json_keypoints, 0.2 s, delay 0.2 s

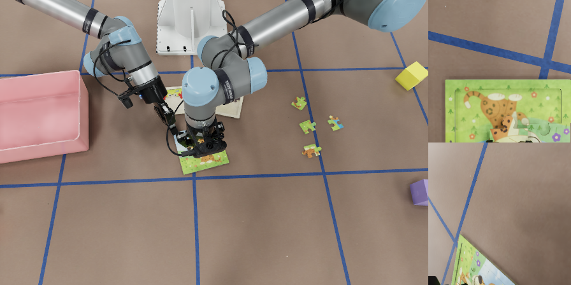R 444 -68 18, 60 38 -71, -60 -37 -71, 0. L 498 14 28, 0 0 -100, 24 -97 0, 38. Camera 849 2 815, -41 6 -91, 6 100 4
{"right": {"points": [371.7, -113.7, 102.3, 449.7, -64.7, 24.8, 437.4, -72.3, 10.3]}, "left": {"points": [498.3, 13.6, 147.7, 505.2, -14.4, 27.7, 491.4, 42.1, 27.8]}}

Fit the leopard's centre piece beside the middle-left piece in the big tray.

{"right": {"points": [371.7, -113.8, 102.4, 449.5, -64.8, 24.6, 437.5, -72.3, 10.5]}, "left": {"points": [498.7, 12.4, 139.2, 501.1, 2.9, 19.2, 496.4, 22.3, 19.2]}}
